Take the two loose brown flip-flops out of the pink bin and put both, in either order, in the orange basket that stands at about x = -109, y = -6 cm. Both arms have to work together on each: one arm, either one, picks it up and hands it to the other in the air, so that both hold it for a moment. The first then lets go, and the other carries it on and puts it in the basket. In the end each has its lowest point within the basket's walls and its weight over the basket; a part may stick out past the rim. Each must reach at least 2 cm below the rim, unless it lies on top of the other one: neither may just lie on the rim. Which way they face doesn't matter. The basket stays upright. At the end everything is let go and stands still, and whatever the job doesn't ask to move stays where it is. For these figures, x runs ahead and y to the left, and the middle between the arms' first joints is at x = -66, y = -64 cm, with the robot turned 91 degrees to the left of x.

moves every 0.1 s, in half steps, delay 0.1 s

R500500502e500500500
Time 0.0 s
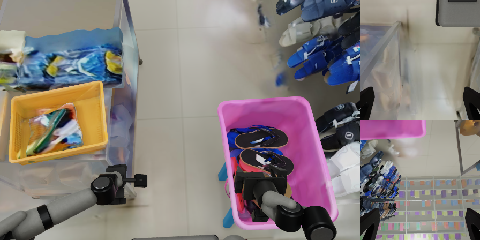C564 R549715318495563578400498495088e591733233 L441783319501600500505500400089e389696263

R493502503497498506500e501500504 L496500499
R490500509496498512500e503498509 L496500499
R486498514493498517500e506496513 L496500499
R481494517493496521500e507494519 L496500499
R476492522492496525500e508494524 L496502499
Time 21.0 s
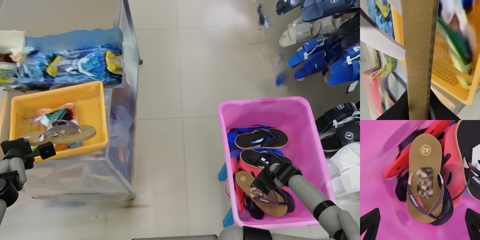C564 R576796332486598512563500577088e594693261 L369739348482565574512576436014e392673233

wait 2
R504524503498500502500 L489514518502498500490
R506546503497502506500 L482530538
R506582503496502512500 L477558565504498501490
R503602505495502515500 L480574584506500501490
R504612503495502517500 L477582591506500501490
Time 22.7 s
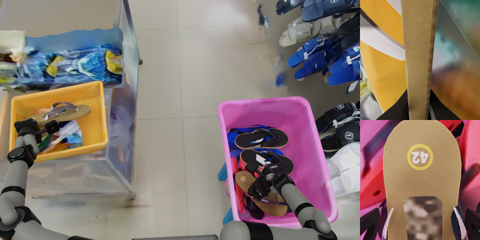C564 R577839335471595508565513575088e589726271 L351778385476560577516580443014e394708278

L507518509
L509508510
L507502507
L505500505
L505498505
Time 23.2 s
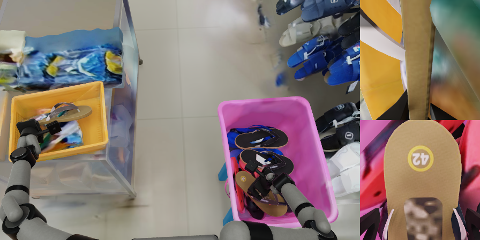C564 R577839335471595508565514575088e589726271 L351781386476560577516580442014e396711280

L505498505
L506500503
L506500503
L504500503
hold
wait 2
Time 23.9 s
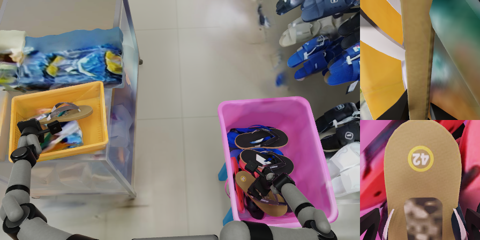C564 R577839335470595508565514575088e589726271 L352781387477559577515581443014e396711280

hold
hold
R498504502 L500500500502500500540
R495506503501500496500 L500500500502500500540
R493510503 L501496492500500500535
R495512503 L504490488500500500515
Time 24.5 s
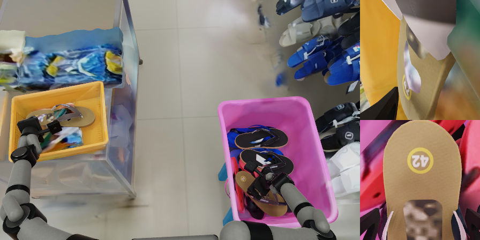C564 R576840335471595508565514575088e589727271 L352780387477558578515581443046e395711279

R497512504 L504480476
R502512500 L502460476
R500508498 L503420472
R499506496 L505390468
R496504497 L502382474
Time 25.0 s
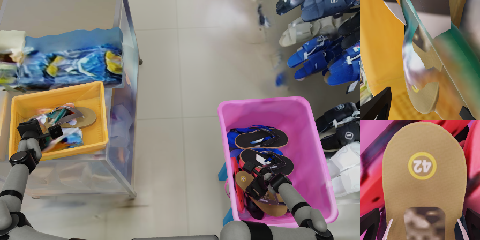C564 R575842335471595507565514575088e588729272 L356774380478560577514580442054e392703272

R495504495 L497392479
R494506497 L501428480
R496506499 L505450483
R496508499 L500470486
R496510499 L502482490
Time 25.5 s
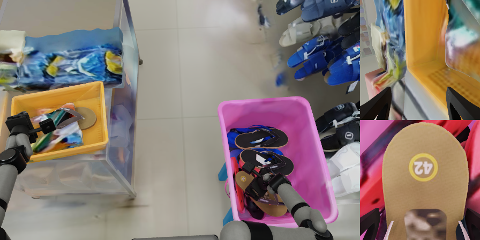C564 R575842335471595508565513575088e588729272 L357753377477557579513582444054e390689262

R502510500505502497500 L497490493
R502508498507502493500 L499498496
R500506498507502493500 L499504496
R498502502507502493500 L499502496
R502502498505502495500 L499502496
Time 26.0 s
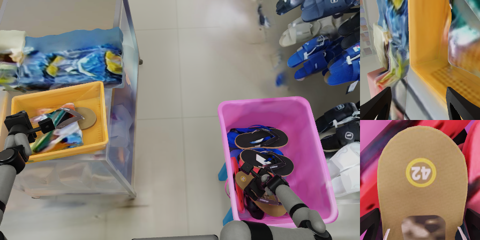C564 R574843337475596513566508575088e587730272 L357751376477557579513582445054e390687261

R501504492 L499502496
R501502494
hold
hold
hold
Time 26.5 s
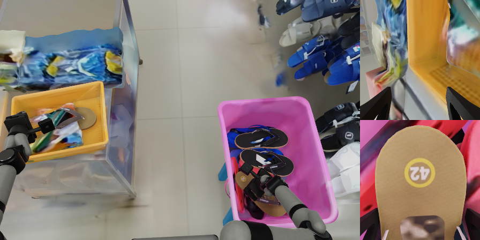C564 R575844336476596514566506575088e588730271 L357751376476558578514582444054e390687261

hold
hold
hold
hold
R500500500500500500460
R500500498500500500460
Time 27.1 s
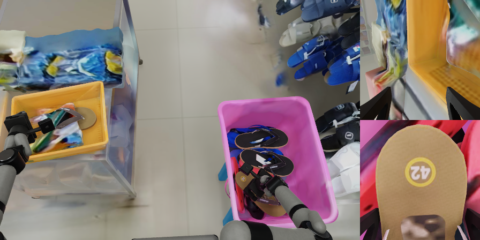C564 R575844336476596514566505575084e588730271 L357751376476558578514582444054e390687261

R500500500500500500460
R500500500500500500460
R500500500500500500460
R502490500 L519498495500504500500
R504478501 L536498490502506502500
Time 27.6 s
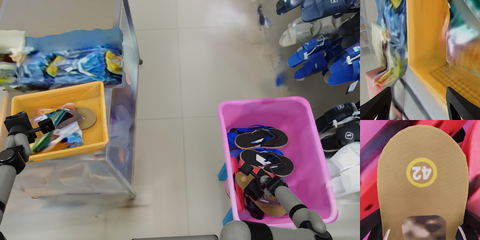C564 R574844336476596514566506575080e588728271 L358751375477558578514581443054e390686260

R506456501 L559492485504512503500
R511434510 L572486481506514503500
R516412515 L577482478507516505500
R518402515 L576482480507516505500
R515382519502500500490 L574484480507516505500
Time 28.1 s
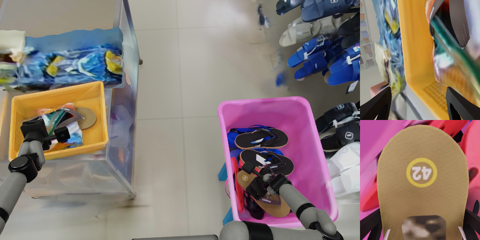C564 R575829335476596513566507575080e591717269 L377751369486557581506582443054e390683254

R509370518498498502490 L576482480507514505500
R503362519495496503490 L579482478507514507500
R501362520497496504490 L580482481507516505500
R499364518497496504490 L578482482507518505500
R499366516495496503490 L576484480507516505500
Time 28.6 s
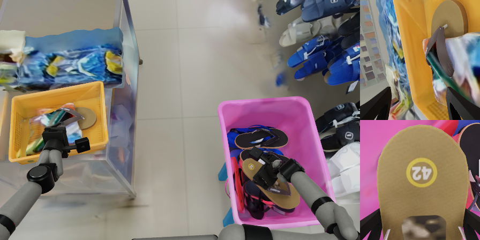C564 R575798338473596509565511575080e593698265 L397749363495554584496584446054e390680249

R493366517495496503490 L578486480507516505500
R486364524497496504490 L582488483507518505500
R459374528497494506490 L581488485509518506500
R435386528495494507490 L581488485507518505500
R400420530492492511490 L585492486507518505500
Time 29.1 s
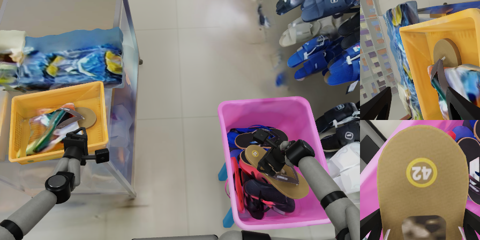C564 R572771341471596503563517575080e592688263 L415748358503551586486585450054e391679247

R377446535490488513490 L587492488507516505500
R363474530490488513490 L591496489506516503500
R363486530490488513490 L591494489506516503500
R367488533492490511490 L591494490508516503500
R369488535492492511490e452550585 L593498491506516503500
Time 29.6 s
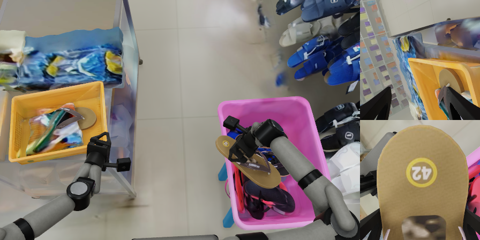C564 R542763347462592491556530577080e587695276 L435748354512549587478586455054e392679251

R365488535492490511490 L594500493506516503500
R365490533490490511490 L594502493506516503500
R365488531490490511490 L595504491506518503500
R364488526490490511490 L595506491506518503500
R379488523490492509490 L582504491504516503500
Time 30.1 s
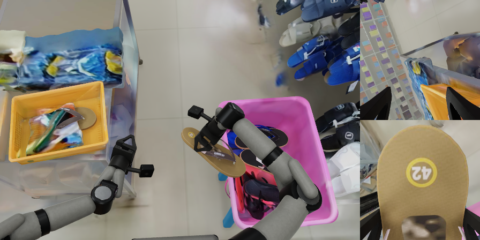C564 R512762355456588481549541577080e572704295 L456748352520546587470587461054e394682261

R393490521492494509490e419490548 L574506492504514501500
R418490517495494507490e436482534 L558504493504510501500
R435488516497494506490 L548506494502508500500
R455488513 L533504495502508500500
R466490509 L523504498
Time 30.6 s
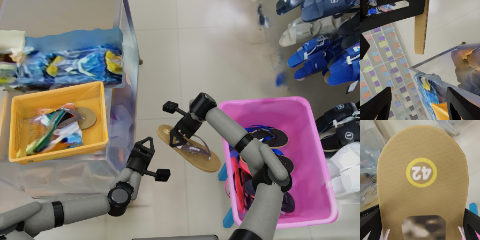C564 R492762358453584473545549575080e557703305 L470748351527543586465588467054e397685270

R483492505 L512504498
R493494505e492488501 L508502499
R497494506e496486499
R497492506
R495494505
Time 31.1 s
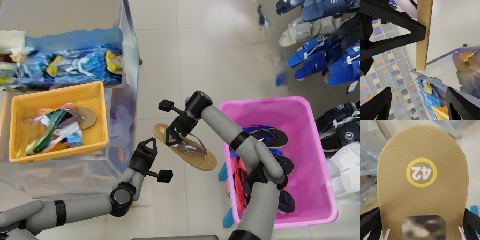C564 R489761359453584473544549575080e554702306 L472748350528543586465588467054e398686271

R495496505
R497498504
R499496504
hold
hold
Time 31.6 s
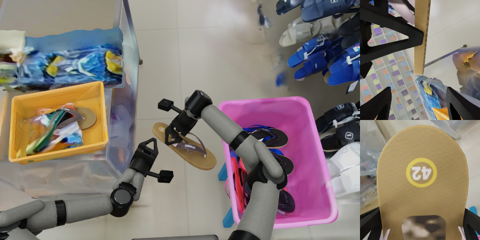C564 R489761359453584473543549576080e554702306 L472749350529543586465588467054e398686272

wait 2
L506508515
L511516530
L520524552
L525532561500502502500
L526530551
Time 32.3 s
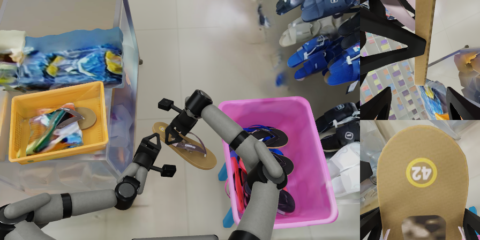C564 R489760360453584474543548576080e554702306 L475751357528543586464588468054e400690277

L524526536
L518516523
L512510516
L507506507
L506502503
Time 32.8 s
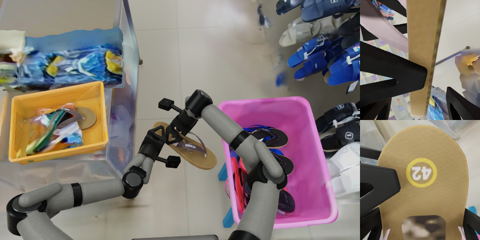C564 R489761360453584474544548576080e554702306 L478756365528543586464587468054e404695283

L506500501
L506500501
L506500499
L506500499
L506500499
L506500499
L504500499
R496500497
R496500497
R496500497
R496500497
R496500497 L502500500500502500460
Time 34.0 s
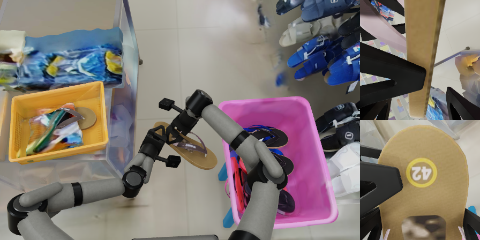C564 R489761360453584474544548576080e554702306 L478756365529543585464587468054e404695284

L500500500500502500460
L498502500500500500460
L496498501502498500479
L495494503502498500486
L495494503502498500486
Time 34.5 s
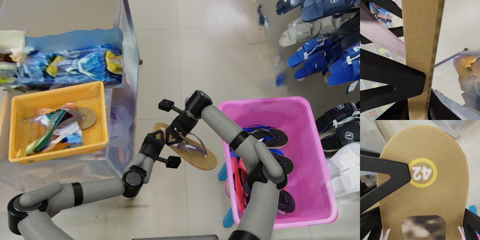C564 R489761359453584473544548576080e554702306 L479758365529545585463587467015e404695284

L495496503502498500486
L495496503
L498496502
L498496502
hold
hold
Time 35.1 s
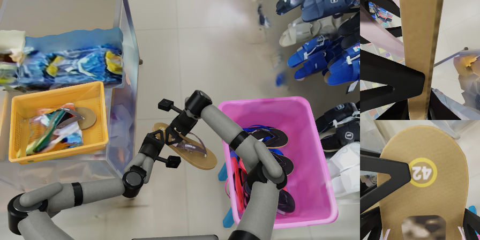C564 R489761359453584474544548576080e553702306 L478757365529544585463587467014e404695284

hold
R500500498500500500514
R502502498500500500510
R502502498500500500509
R504502501
R506502503 L500504498
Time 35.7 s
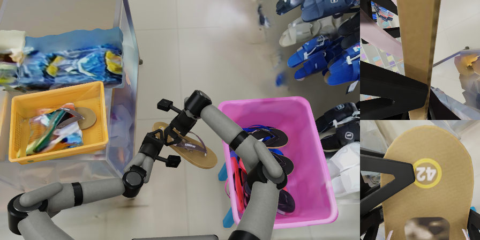C564 R488760359453584473543548576087e554701306 L478757365528544585463587468014e404695284

R506502503 L502504498
R504502503
R517480509
R528456517
R555422523
R576408529
R592424521 L472494497498496500490
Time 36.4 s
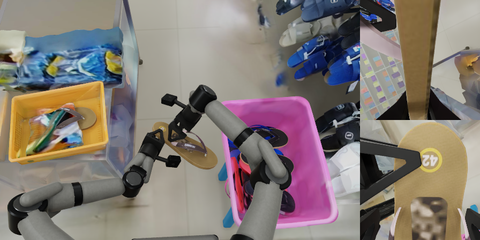C564 R494751361452583472541550576088e555695304 L478757365528544585463587468014e403694283

R592450509 L444486497496492497490
R573472498e523458469 L401470496494486497490
R557478497e514464474 L377456498494480497490
R536476500 L365450496495478495490
R526482502 L365456494495480495490e463460407
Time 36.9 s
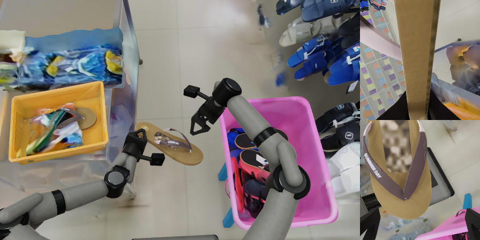C564 R511741362453584473543549576088e560683298 L460752364522547586469587461014e397688272

R516492501 L364466488494482497490
R506496501 L363476484492480497490
L362488477488476496490
Re490486496 L362486477491474494490
Re488486496 L360486477491472494490
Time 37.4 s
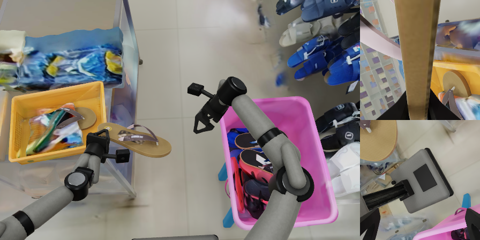C564 R514740361452583473542549576088e561682297 L426745360509552585482585450014e391680250

R501496504 L360494473489472494490
R499498506 L363496472491472494490
L363498470491472494490
L365502468491474494490
L365506468491474494490
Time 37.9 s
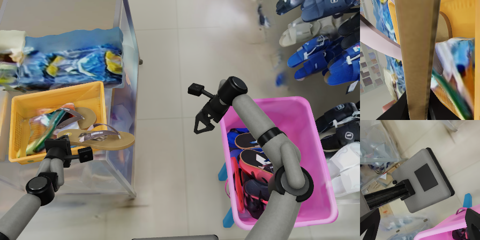C564 R514739362452584473543549576088e560680296 L392745354493559580499580441014e391676239

L383506471490478496490
L399510471490480496490
Re490488498 L426506480493486495490
Re488488498 L440504482495488495490
L460502487496492497490
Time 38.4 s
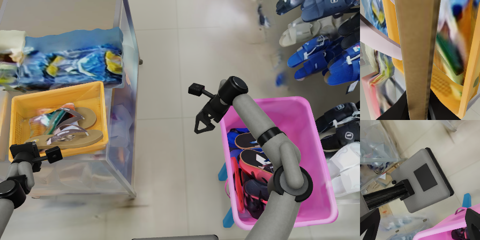C564 R514740361453584473543549576088e560679296 L369746348483564575511576436014e391675236

R498496502 L473502492
L488500496
L494500497
hold
hold
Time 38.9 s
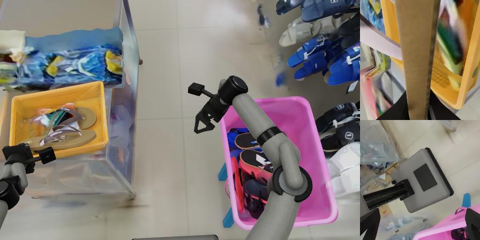C564 R514739362452584474543548576088e559679296 L366747347482565574512576436014e391675235

hold
hold
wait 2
L488514522502498500490
L479528543504498501490
L474550575508500501490
